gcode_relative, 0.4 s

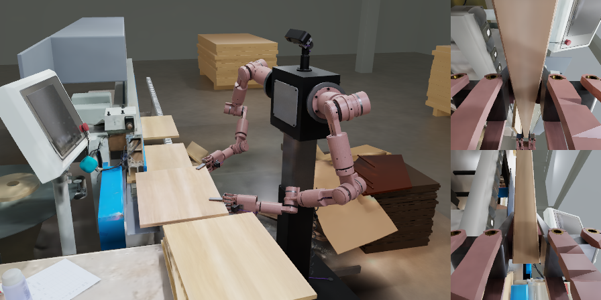R 383 -226 93, 79 62 -2, 2 1 100, 15. L 427 123 91, 82 -57 -2, 2 0 100, 15. Camera 935 1679 923, -32 -88 -34, -94 34 0

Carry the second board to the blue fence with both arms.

T1 G91 G1 X0.8 Y-2.0 Z-24.2 A0.0 B0.0 C0.0 S0.0
T2 G91 G1 X1.4 Y-1.7 Z-23.8 A0.0 B0.0 C0.0 S0.0
